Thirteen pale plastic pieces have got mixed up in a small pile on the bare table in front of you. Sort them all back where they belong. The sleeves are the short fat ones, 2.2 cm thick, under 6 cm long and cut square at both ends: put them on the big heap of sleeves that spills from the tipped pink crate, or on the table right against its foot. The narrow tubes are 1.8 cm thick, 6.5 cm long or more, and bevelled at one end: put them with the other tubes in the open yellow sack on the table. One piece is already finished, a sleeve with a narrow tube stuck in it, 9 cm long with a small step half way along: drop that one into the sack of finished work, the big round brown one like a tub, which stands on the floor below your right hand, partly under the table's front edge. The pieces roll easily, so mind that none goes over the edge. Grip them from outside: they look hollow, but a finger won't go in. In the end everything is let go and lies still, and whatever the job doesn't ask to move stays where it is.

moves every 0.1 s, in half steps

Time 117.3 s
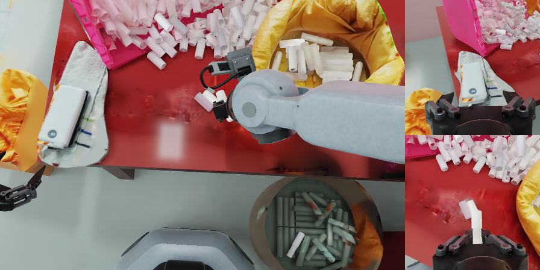C576 R512700316489594532594500534016e590582260 L404693284525557578595503468090e395646135

R558492535500506500490
R556492536502504500490
R560492535500504500490
R565490538500506500490e511478477
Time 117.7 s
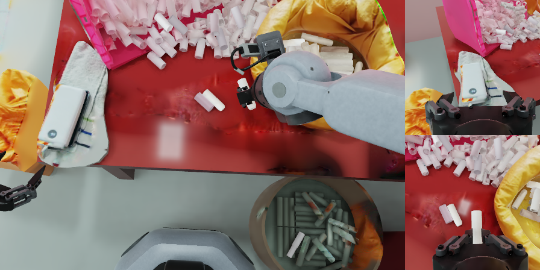C576 R525699324489594532595500531016e596581255 L404693284525557578595503468090e395646135

R542492527e497472488
R544492526
R553492530500502500490
R567490539500508500490
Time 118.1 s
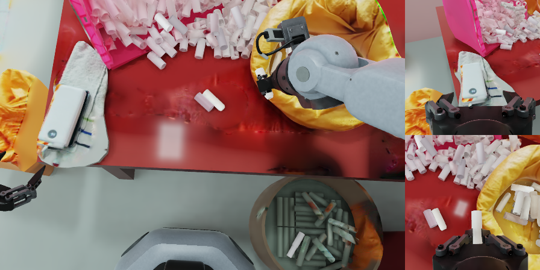C576 R534698328490594532596500529016e597578252 L404693284525557578595503468090e395646135

R544494526e492474494
R542494527e487468497
R555492530502502500490
R571490538502506500490
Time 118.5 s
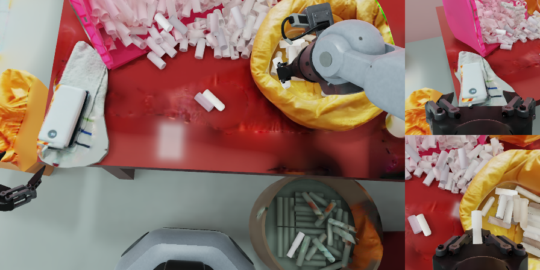C576 R544697334491594533596500527016e596575251 L404693284525557578595503468090e395646135

R545494524e487476499
R544492526500504500490e479468505
R555490530500504498490
R571490538501506498490
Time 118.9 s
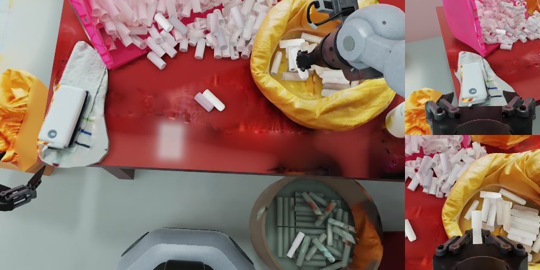C576 R554695340492594533597500524016e595571251 L404693284525557578595503468090e395646135

R544494526
R543498524e474476513
R552502528498504500490e468474520
R574496540501506498490
